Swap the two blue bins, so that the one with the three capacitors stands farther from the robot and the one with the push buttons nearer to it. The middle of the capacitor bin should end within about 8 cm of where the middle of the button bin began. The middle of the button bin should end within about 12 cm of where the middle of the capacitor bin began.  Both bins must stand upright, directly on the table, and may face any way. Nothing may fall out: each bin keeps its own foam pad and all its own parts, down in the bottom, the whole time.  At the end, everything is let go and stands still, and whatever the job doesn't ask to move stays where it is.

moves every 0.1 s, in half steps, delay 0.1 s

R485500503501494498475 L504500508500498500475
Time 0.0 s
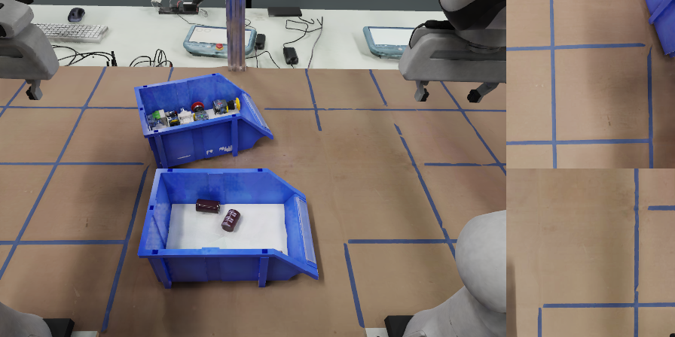C548 R587587371499600499600501499079e588499257 L399587369499600500600501500079e403499255

R468502505501486498476 L509502518501498498476
R444504506503478497492 L516504531501496496491
R435508506503476497511 L519508536499494494511
R431510505504474498500 L521508538498494496500
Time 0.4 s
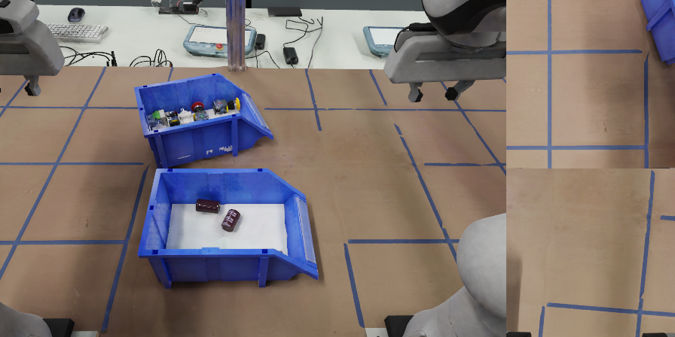C548 R577587372502600501599498514054e589499258 L402588373501600500600499503054e402498259

R431510503504474498500 L521508538500494497500
R432512498504474498500 L522508536501494496500
R430512497503474497500 L519510536501494496500
R431514495503474497500 L518512535501494496500
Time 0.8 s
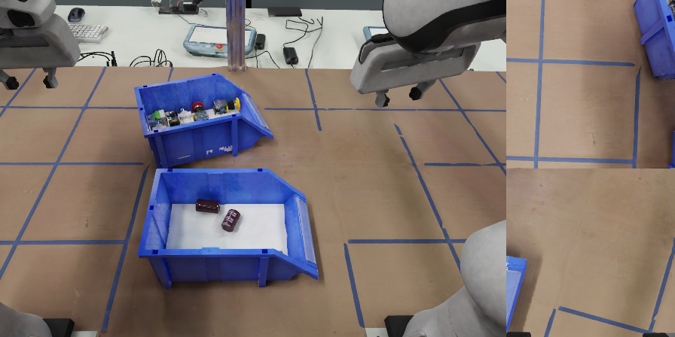C548 R563589371503600504594496533054e590498260 L405589380503600501600497507054e402495268

R433512494503476497500 L519512536501494496500
R432512491504476498500 L521514535501496496500
R432514488504476498500 L519512534501496496500
R435516485503476497500 L519514534501494496500
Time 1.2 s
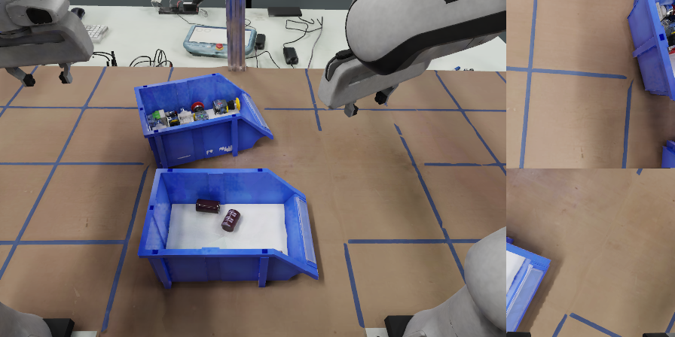C548 R549591369504600507587493549054e591497263 L409592387506600502599494510054e402494276

R434516482501476498500 L519514534501494496500
R434514482501476498500 L519514534500494497500
R436514481503476497500 L518514535500494497500
R435516478503478497500 L518514535501496496500
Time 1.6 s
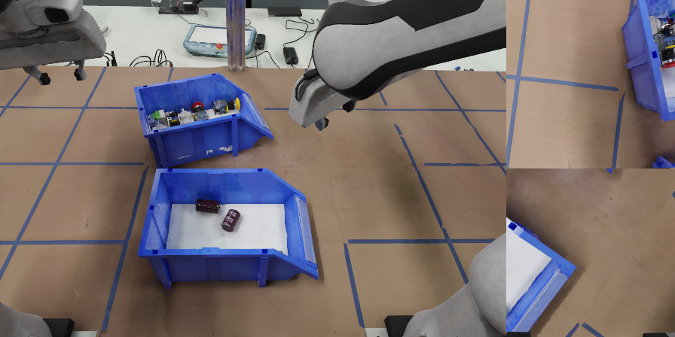C548 R536595365505599510576490564054e590496267 L412595394508600502599492515054e403493285

R437516476504478498500 L519516534501496496500
R439516473504478498500 L519518531499496494500
R439516471503476497500 L517516532501494496500
R440516469503476497500 L516516534501494496500
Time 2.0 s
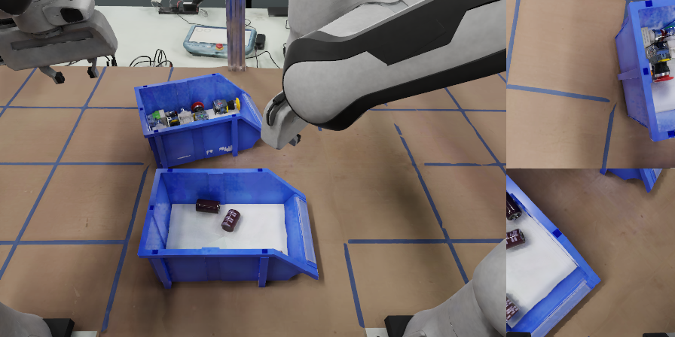C548 R523598359505599513564487576054e588495270 L415598400511599503598488518054e403493293

R440516469503478497500 L517516532500494497500
R444518467503478497500 L519516531500496497500
R444518464503478497500 L517516532501496496500
R444518464504478498500 L519518531501494496500
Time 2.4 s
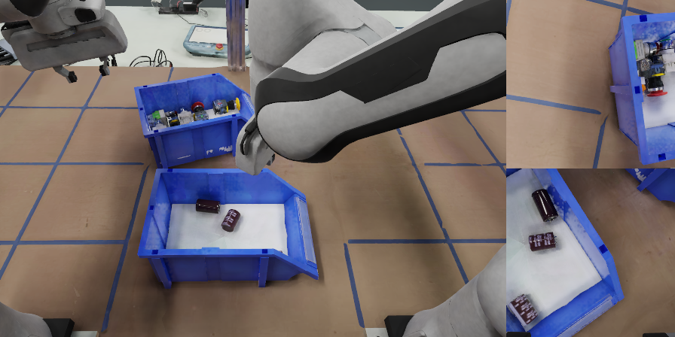C548 R511601352504599516550484585054e586494273 L418601406513599504597486521054e404494300

R445518463504478498500 L517520532501494496500
R448518460503480497500 L517518532501496496500
R447518457503480497500 L516518531501496496500
R447518457503478497500 L516518531500496497500
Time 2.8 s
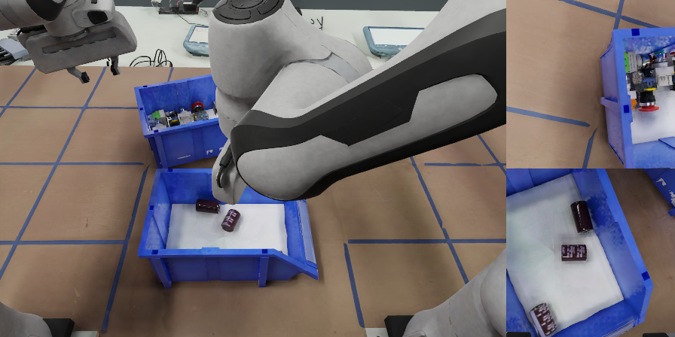C548 R500604343503598518535482592054e582494277 L421605412516599505595483525054e404496307

R451520455504478498500 L519518531500496497500
R454520455504480498500 L519520531501496496500
R454518452504480498500 L517518530501494496500
R454518449503480497500 L516520528501494496500
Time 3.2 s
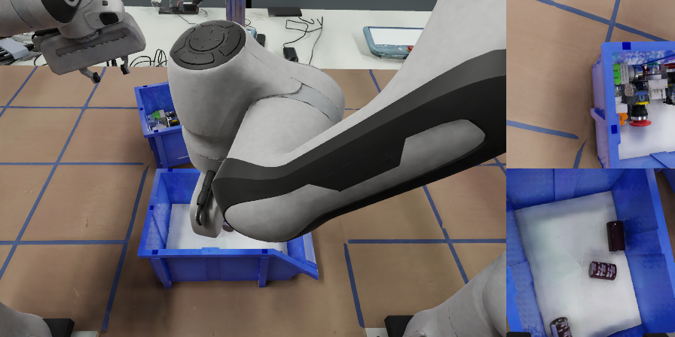C548 R490608333502598521519479596054e578494280 L424609418518598506594481528054e405498314

R458518453503482497500 L516518528
R474512471501488498500 L510512519500498497500
R481510476501490498500 L509510515
R482508478501490498500 L509508515500496497500
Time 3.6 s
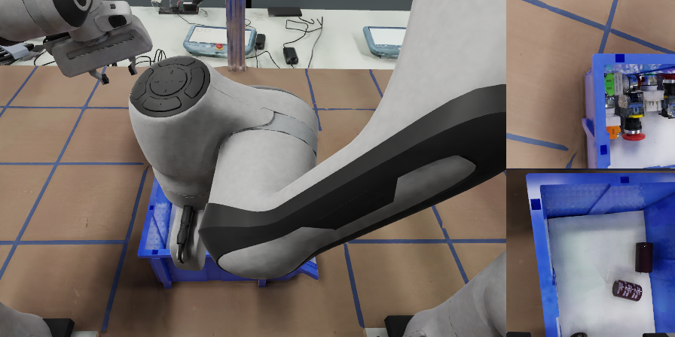C548 R484611326501597523509477597054e575494283 L426612422519598506593480529054e405500319

R477512471501490498500 L510510516
R484510479501492498500 L509510515
R490506490 L505506509
R492504491500496500500 L505504507501498498500
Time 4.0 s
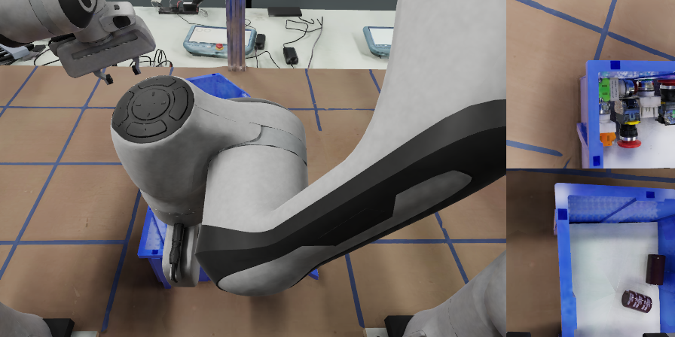C548 R481613321500597524503476597054e573494285 L428613425520598507593479531054e406501321

R490504490 L505506507
R490506487500496500500 L506506508
R490506487501496498500 L506506508
R492504488501494498500 L505504509
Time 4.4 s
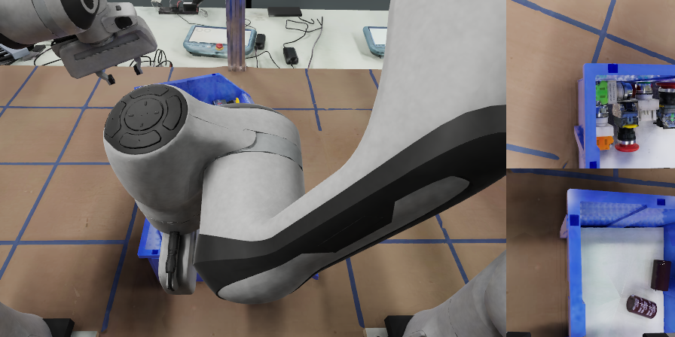C548 R479613319500597524500476597054e572495286 L428614426521598507592478531054e406502323

R492504491 L503504505500498497500
R495502496 L502504504
L502502501
hold
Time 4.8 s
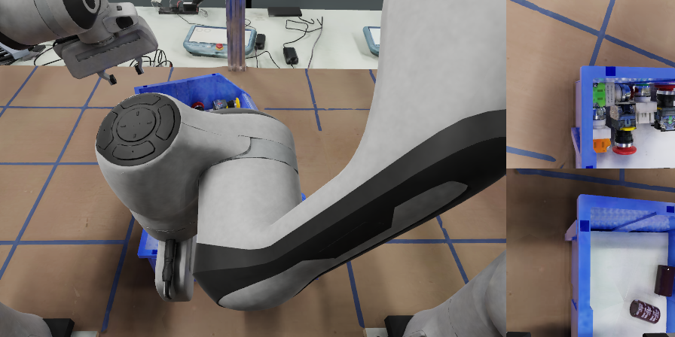C548 R479614318500597524498476597054e571495287 L429614426521597507592477532054e406503324

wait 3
R494518501 L500516503500500503500
R489534501 L502534504498500506500
R483552504 L503552505498500506500
R482556509 L505556507498500506500
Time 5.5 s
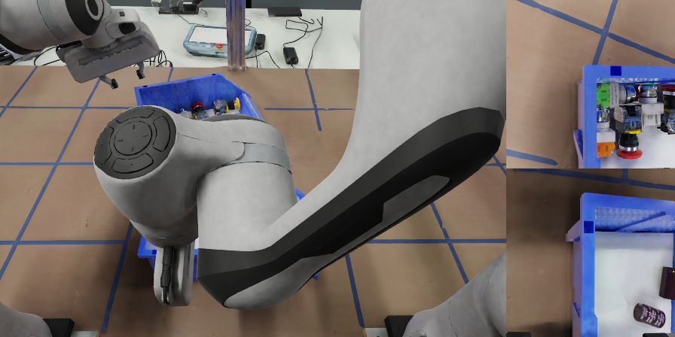C548 R477620318500597524498476597054e567496294 L429621427519598506593480532054e407505327

R488556511 L506556505
R493558512 L509556505
R497558513 L513558506
R497558513 L513558506
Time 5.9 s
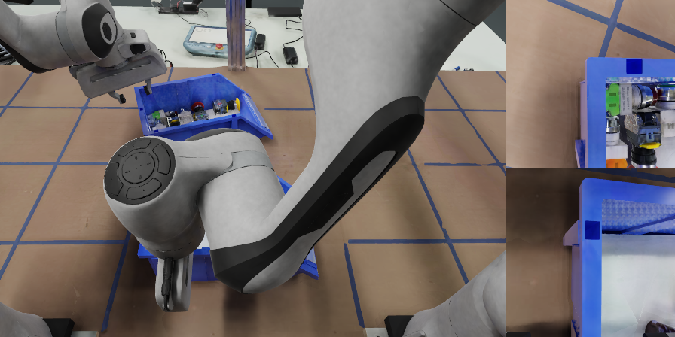C548 R476632320500597524498476597054e559501307 L431633427518598505593482532054e408510335

R497548513500502503486 L512550505502500501485
R495540512500502503486 L511540506502500501485
R498526506502500501484 L507524504500500500486
R499518502 L503514503
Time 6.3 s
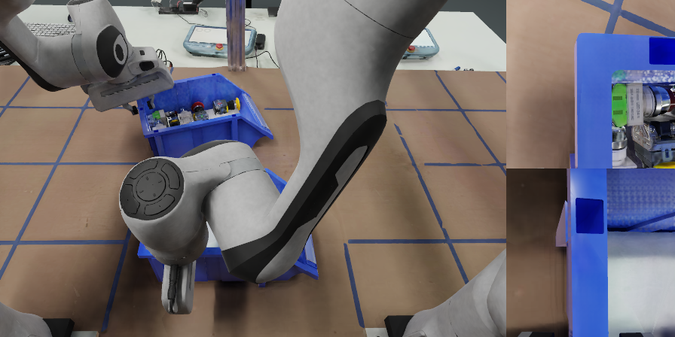C548 R475640322500597524499476597035e553505314 L433642428517598506593482532035e409514340

R499506502500500500465 L502504501500500500465
R499500502500500500479 L500500500500500500480
R500500500500500500489 L500500500500500500488
R501500498500500500495
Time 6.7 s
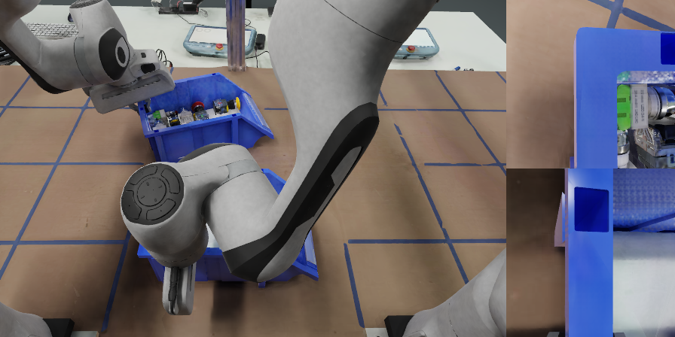C548 R475641323500597524499476597006e552506315 L433642428517598506593482532005e409515341

R501500498500500500495
R501500498500500500495
R501490498 L502492501
R501482498 L502482501
R500460500 L502462501501500496496
